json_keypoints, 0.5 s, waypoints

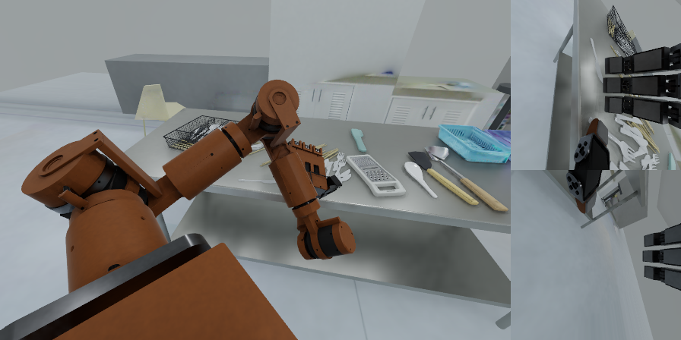R 501 -437 -225, 58 13 -80, -15 99 5, 114, tips -129 -30 147, -227 -163 111, -204 -195 108, -176 -221 95. L 554 438 24, -3 28 -96, -9 96 28, 26, tips -134 66 122, -124 97 122, -99 121 121, -74 145 110. Base. Head 53 35. Camera 57 44 513, 50 65 -57, 80 -60 0
{"right": {"points": [431.4, -452.7, -129.2, 511.2, -503.3, -228.9, 491.5, -371.0, -221.9], "thumb": [-129.3, -29.6, 147.3], "index": [-227.2, -162.8, 110.7], "middle": [-203.6, -194.8, 108.2], "ring": [-176.4, -221.2, 95.2]}, "left": {"points": [557.9, 404.5, 139.3, 551.7, 459.8, 30.5, 555.8, 415.7, 17.7], "thumb": [-134.5, 66.3, 122.1], "index": [-124.4, 96.9, 122.0], "middle": [-98.9, 121.4, 121.4], "ring": [-74.4, 144.8, 110.0]}, "base": [0.0, 0.0, 0.000], "head": [0.924, 0.604]}

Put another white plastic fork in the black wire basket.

{"right": {"points": [431.5, -452.6, -129.0, 511.3, -503.2, -228.8, 491.5, -370.9, -221.8], "thumb": [-129.0, -29.9, 147.3], "index": [-226.6, -162.5, 111.2], "middle": [-203.0, -194.4, 108.8], "ring": [-176.2, -221.0, 95.3]}, "left": {"points": [606.5, 405.9, 149.7, 603.3, 438.6, 32.1, 611.8, 394.1, 28.3], "thumb": [-134.7, 66.2, 122.1], "index": [-123.8, 96.3, 121.9], "middle": [-98.6, 121.1, 121.3], "ring": [-74.5, 144.9, 110.0]}, "head": [0.922, 0.606]}
